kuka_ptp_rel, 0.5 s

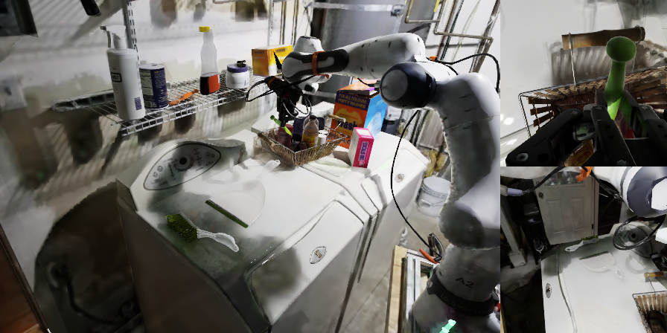R joints -46 39 11 -69 -2 119 92, 637 -475 206, 22 -3 -97, 76 -62 20, 17. Camera 255 665 673, 36 -79 -50, -90 -43 4

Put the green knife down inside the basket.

PTP_REL {A1 1.38, A2 4.74, A3 -0.38, A4 8.18, A5 -0.41, A6 -3.36, A7 0.51}
GRIP(0.0)
